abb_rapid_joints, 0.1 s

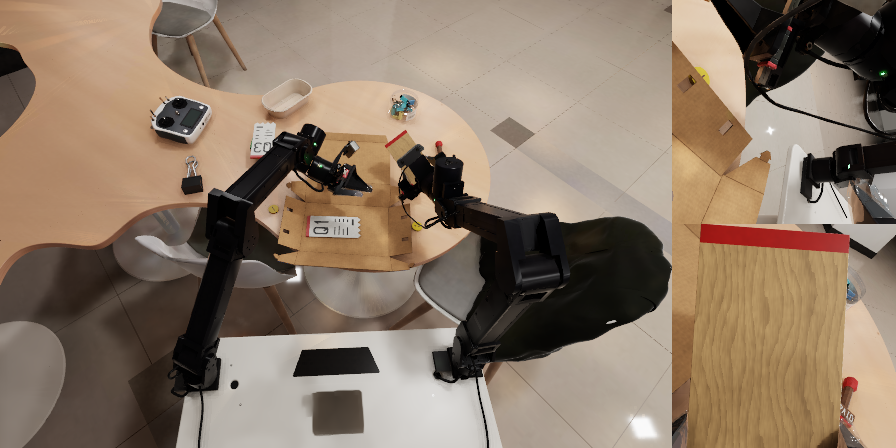R joints 6 96 51 23 -2 -33, 484 -243 138, 89 15 -42, 36 -81 47, 70. L joints -29 141 130 -58 69 4, 395 -85 153, -34 -88 -34, -49 -14 86, 87. Camera -145 12 875, 53 -3 -85, -5 -100 1
T_ROB_R: MoveAbsJ [6.2,95.8,50.8,22.6,-2.1,-33.2], vmax, fine, tool0;
T_ROB_R: g_MoveTo 69.5;
T_ROB_L: MoveAbsJ [-29.1,140.8,130.3,-57.8,68.8,3.6], vmax, fine, tool0;
T_ROB_L: g_MoveTo 87.5;

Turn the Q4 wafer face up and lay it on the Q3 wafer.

T_ROB_R: MoveAbsJ [5.4,91.3,43.7,33.5,-8.3,-40.8], vmax, fine, tool0;
T_ROB_R: g_MoveTo 63.6;
T_ROB_L: MoveAbsJ [-29.9,143.5,136.5,-60.2,72.6,-9.5], vmax, fine, tool0;
T_ROB_L: g_MoveTo 87.6;
